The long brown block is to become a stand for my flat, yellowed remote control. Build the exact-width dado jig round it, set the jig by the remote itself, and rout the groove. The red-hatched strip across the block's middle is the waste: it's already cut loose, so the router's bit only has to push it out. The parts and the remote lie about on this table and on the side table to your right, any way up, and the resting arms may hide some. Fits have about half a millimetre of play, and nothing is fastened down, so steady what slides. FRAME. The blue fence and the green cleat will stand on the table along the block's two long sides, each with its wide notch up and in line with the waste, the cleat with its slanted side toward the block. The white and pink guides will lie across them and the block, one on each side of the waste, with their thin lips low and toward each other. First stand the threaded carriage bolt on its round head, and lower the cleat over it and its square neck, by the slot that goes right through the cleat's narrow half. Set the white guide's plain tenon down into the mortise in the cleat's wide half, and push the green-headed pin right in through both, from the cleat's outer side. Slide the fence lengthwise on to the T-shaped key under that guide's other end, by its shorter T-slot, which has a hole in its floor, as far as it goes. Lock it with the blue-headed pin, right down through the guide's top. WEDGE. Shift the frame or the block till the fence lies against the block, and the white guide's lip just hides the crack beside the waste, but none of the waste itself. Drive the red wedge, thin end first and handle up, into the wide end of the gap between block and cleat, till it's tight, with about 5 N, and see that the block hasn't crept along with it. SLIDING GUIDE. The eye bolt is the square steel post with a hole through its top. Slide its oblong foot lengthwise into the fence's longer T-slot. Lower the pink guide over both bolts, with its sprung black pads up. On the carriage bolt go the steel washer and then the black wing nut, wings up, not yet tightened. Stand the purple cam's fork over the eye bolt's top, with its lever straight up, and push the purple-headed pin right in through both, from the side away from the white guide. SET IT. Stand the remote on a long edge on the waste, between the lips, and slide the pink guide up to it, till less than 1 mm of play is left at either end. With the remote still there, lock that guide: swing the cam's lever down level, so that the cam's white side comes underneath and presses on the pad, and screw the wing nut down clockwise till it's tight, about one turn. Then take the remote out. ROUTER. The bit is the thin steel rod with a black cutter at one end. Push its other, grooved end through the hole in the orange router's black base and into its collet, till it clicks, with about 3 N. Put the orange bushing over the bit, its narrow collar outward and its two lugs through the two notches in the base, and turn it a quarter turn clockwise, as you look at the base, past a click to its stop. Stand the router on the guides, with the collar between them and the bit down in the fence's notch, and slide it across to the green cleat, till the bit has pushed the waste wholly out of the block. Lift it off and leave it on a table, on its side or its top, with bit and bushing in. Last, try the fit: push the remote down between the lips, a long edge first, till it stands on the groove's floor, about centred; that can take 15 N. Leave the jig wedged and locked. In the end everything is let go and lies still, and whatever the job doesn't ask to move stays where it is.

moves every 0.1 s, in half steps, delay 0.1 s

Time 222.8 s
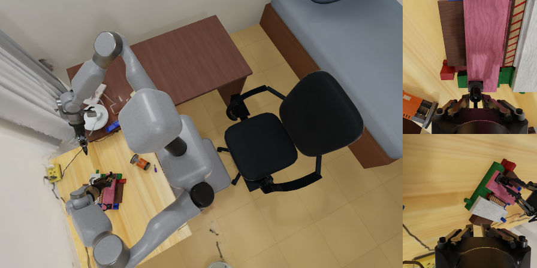C573 R346766301496572431558445440014e411668401 L376788276503587550400501504021e439675198

L496504499500550500490
L497504497499550502490
L497504497499552502490
L496504499498530499490e479532517
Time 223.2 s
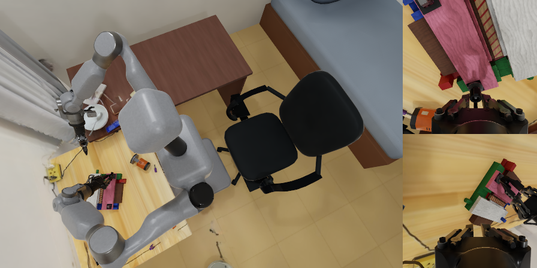C573 R346766301496572431558445440014e411668401 L377788275524586544411501546021e432683204

L494504500498506499490e494522498
hold
hold
L501504498
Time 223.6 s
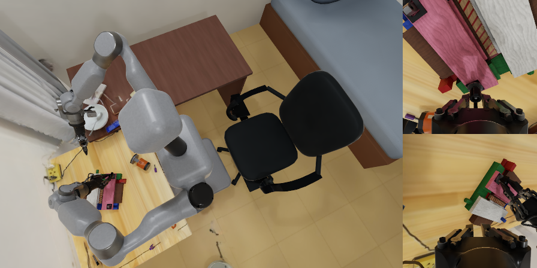C573 R346766301496572431558445440014e411668401 L376788276525587543412501548021e430686206

L501504498
hold
hold
L501504498500500500514
L501504498500500500505
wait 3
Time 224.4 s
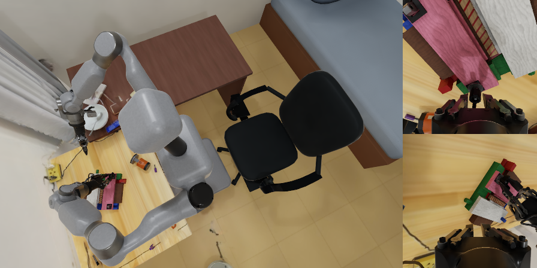C573 R346766301496572431558445440014e411668401 L376789276525587543412501548026e430686205

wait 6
L497488495
L493478488
L488464484
L484456483
